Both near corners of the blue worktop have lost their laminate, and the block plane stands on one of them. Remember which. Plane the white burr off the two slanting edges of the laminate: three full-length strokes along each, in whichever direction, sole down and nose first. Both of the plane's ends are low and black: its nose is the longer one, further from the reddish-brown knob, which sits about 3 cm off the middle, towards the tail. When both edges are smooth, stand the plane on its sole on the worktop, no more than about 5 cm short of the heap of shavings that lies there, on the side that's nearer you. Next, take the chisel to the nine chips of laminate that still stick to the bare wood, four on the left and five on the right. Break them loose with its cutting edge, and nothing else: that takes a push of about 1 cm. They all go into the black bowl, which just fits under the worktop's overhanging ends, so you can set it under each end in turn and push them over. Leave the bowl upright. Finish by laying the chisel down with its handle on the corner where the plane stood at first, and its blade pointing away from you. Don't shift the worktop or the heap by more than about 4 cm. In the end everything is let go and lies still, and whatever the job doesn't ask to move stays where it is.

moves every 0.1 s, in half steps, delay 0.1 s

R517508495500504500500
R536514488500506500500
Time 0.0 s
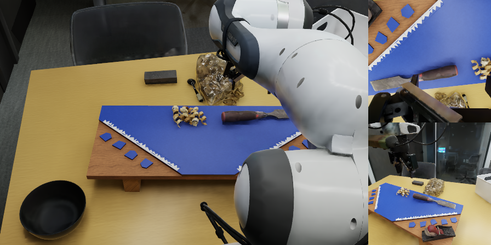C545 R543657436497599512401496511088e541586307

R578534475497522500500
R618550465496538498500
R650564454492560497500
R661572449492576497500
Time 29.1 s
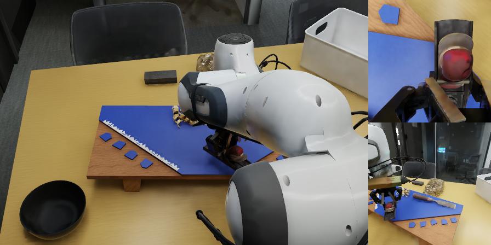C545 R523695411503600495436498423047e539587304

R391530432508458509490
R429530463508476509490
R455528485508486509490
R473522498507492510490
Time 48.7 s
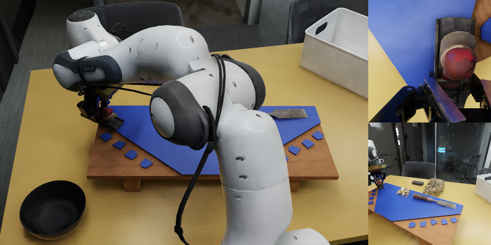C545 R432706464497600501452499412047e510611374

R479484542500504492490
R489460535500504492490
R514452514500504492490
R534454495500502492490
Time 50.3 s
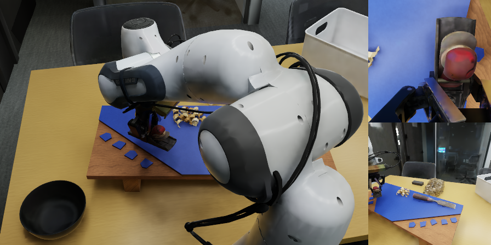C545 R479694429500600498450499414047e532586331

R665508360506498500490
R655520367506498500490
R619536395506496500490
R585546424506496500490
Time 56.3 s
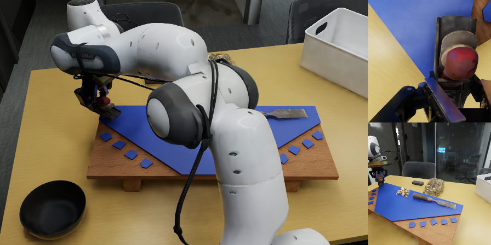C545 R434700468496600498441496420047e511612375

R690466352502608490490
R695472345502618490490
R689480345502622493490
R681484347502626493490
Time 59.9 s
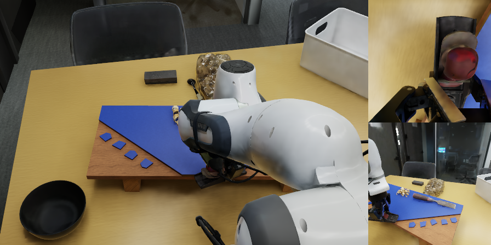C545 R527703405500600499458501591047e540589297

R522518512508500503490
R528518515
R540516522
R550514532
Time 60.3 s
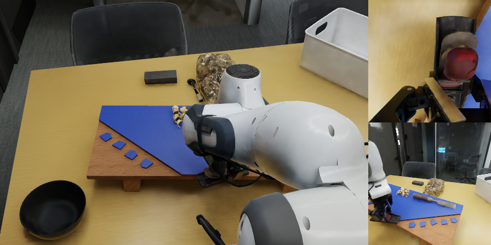C545 R529705407499600502460497591047e541589298

R564514544
R576514554
R592512567496494498490
R601512577496494498490
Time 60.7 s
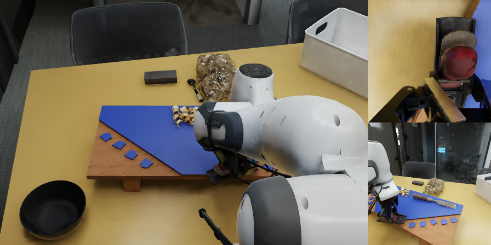C545 R539706412498600504460495591047e541587303

R608512585494494500490
R611514588494496500490
R612514589496496498490
R614514588496494498490
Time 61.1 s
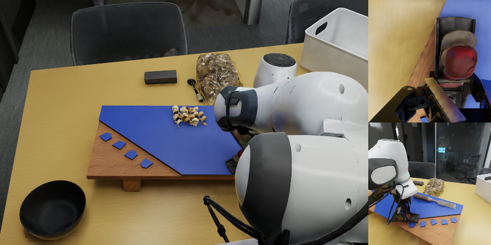C545 R551706421498600504460496591047e542586313

R611514588496494498490
R612516586496494498490
R612516586497494500490
R612516586496494501490
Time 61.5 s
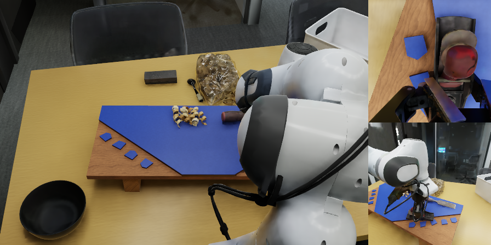C545 R567706432499600504460496591047e544585326

R613516583497496503490
R608516582496496504490
R608514579494496506490
R607514578494496506490
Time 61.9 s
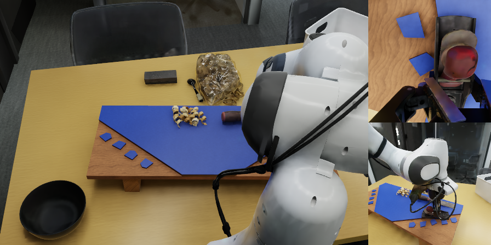C545 R584706442501600505459496591047e546587339

R606514576494496506490
R606514576494494506490
R596514572494494508490
R587514569494494508490
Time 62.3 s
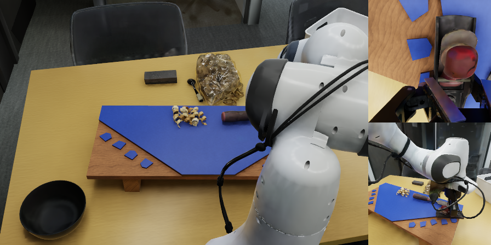C545 R599706451502600504460497591047e549591351

R575514561494494508490
R567514555496496507490
R550512546497496508490
R539512538497496508490
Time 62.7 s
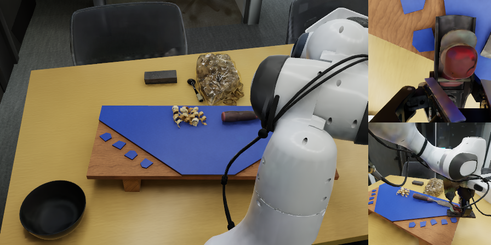C545 R611706459503600503460498591047e553596360

R528488529498494510490
R519462523498494510490
R511454517498494510490
R503454511498496510490
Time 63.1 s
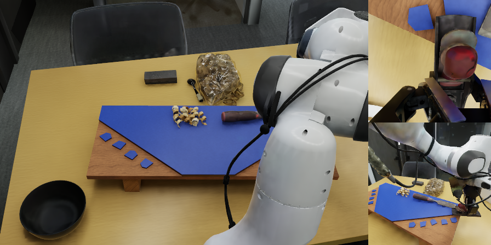C545 R617702463503600503459499591047e555599364

R497472508500496508490
R494488503500496508490
R492498500498496510490
R492500497498496510490
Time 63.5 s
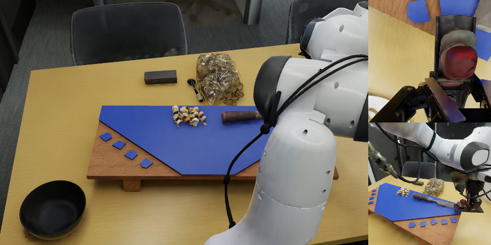C545 R617699464503600503459498591047e555599364

R493500498498496510490
R492500500500496508490
R496500501500496508490
R497502503500496506490
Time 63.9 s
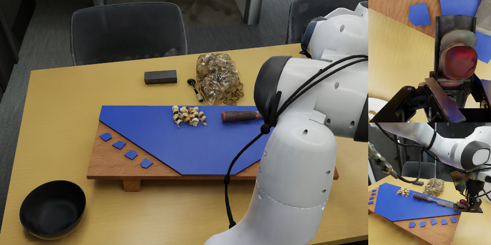C545 R617698463500600502459498591047e555599364

R498504504
R498504504
R497506506
R498504504
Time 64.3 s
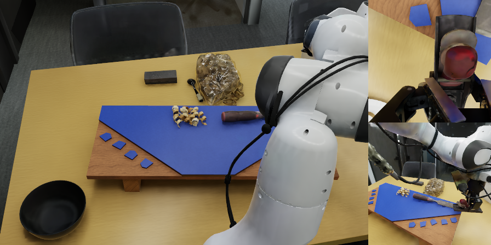C545 R616698463498600502457497590047e556599364

hold
hold
hold
hold
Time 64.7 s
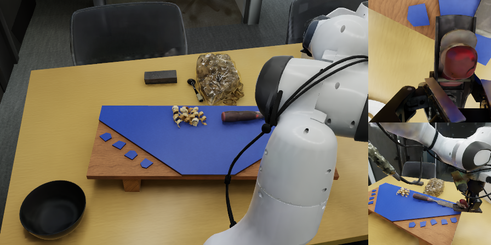C545 R616699464498600502457497590047e556599364

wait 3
R485488495
R468476492500502500490
R424458481500506500490
R382442469500512500490
R338442455500516497490
R312448439499520496490
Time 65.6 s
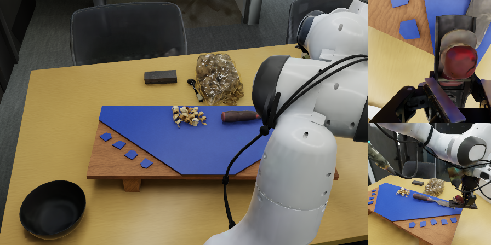C545 R607695465497600503459496591047e553597361

R302460426499524496490
R301472419499526496490
R308482417500528494490
R314488420500530494490
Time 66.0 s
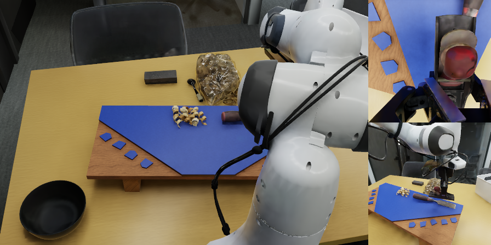C545 R578688460496600501469498595047e546590349

R318494425503530494490
R319498429504530493490
R323504433504530493490
R326510436506528492490
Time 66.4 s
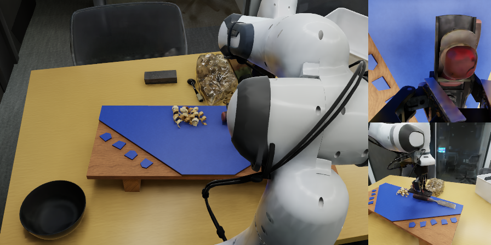C545 R548686451496600499483500598047e541587337

R330526441507526493490
R334540445507524493490
R361566453509522495490
R385586460507518496490
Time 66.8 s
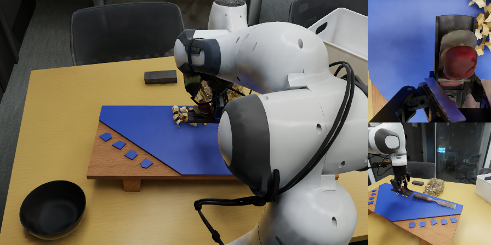C545 R520689444498600499494500600047e538586332

R430588473507514496490
R464584485506510497490
R490568496506506497490
R501552501506504497490
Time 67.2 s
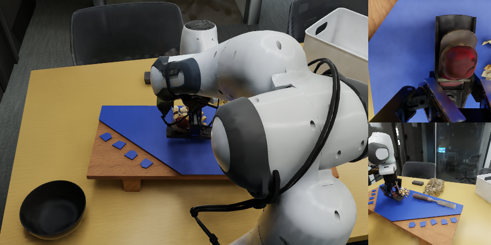C545 R508700439499600500499500600047e535586333

R503536503506504497490
R504526502506504497490
R504518502506502497490
R504512502507502496490
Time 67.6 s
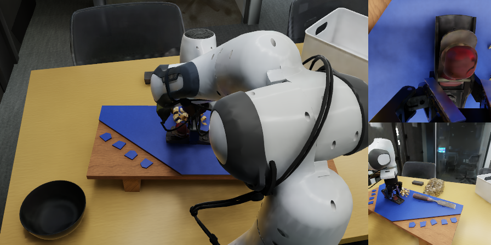C545 R507705440499600499500501600047e535586336

R504510499507502496490
R504510499507502496490
R504510499506502497490
R504510499506502497490
R504510496506502497490
R503508494
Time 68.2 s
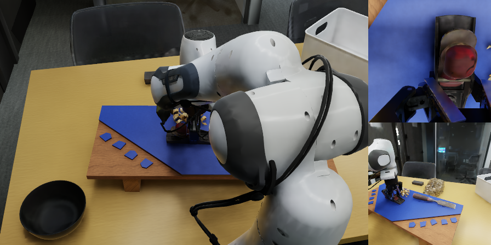C545 R507706440499600501500499600047e535586336

R504506493
R504504493
R504504493
R504504493
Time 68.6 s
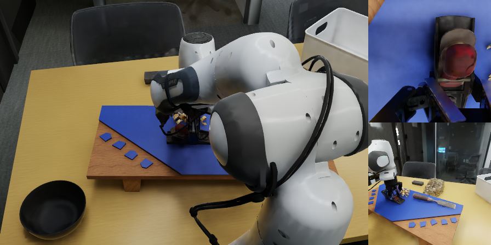C545 R507706440500600504501496600047e535586335

R504504493
R503504494
R503504494
R502504496
R502504496
R502504496
R502504496
R502504496
R502504496
R502504496
R502504496
R502504496
R502504496497500500515
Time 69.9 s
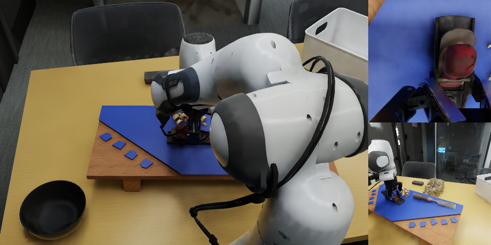C545 R508706440500600504501496600047e535586335

R502502496497500500515
R502504496497500500515
R499500501500498500510
R494476511
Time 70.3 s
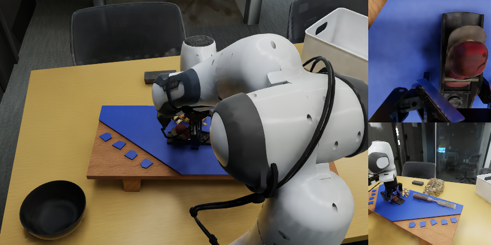C545 R509708438500600501502499600062e535586335

R493458515
R488420514503496500482
R484384510503496500482
R455360496501484501484
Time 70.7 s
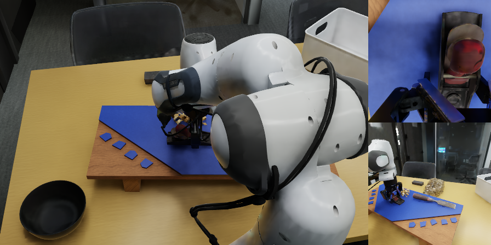C545 R509704438501600501501499600055e535586333

R426350477501474501494
R378374456500458503500
R343396442498444504500
R318432430497432506500
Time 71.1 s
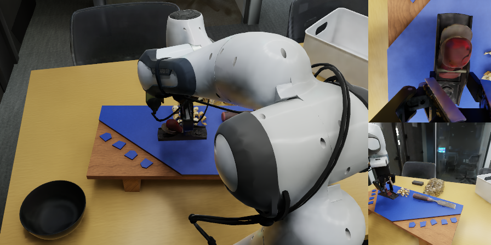C545 R500689433503600499489501599046e536585327

R308460426494424506500
R305480426493416504500
R305492429490412504500
R304502433489406503500
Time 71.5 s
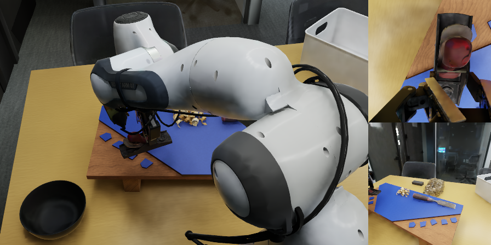C545 R474686420505600498453504588046e533585325

R302508437489404500500
R302514440490404498500
R302516443490404496500
R299520443492406494500
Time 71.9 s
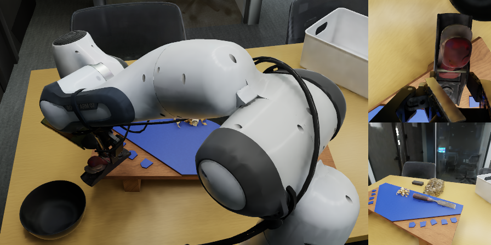C545 R448690406509600497418509556046e526587332

R299522443492408494500
R296528443493416496500
R295532441493422496500
R303540444494434497500
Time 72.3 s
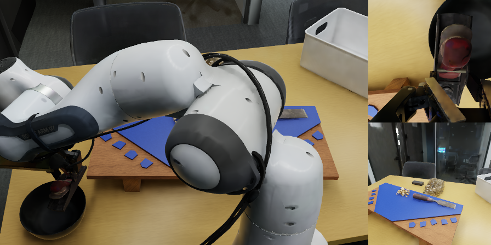C545 R423696394516599500402515515046e514592343

R312546447493444498500
R348542462494462500500
R380534476493476501500
R421512495494486503500
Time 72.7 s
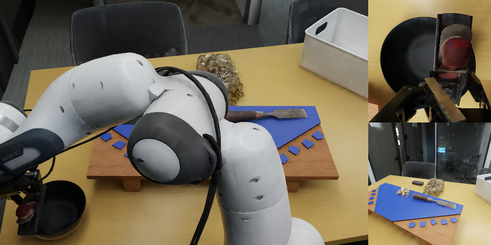C545 R401706384518598504402519488046e499602352

R446490507496492504500
R467478512497496503500
R476474509
R477476508
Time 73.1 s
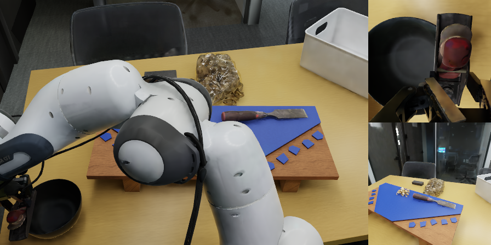C545 R395709383519598503403519486046e494606354

R476478506498496504500
R479480504
R483486500
R490492496
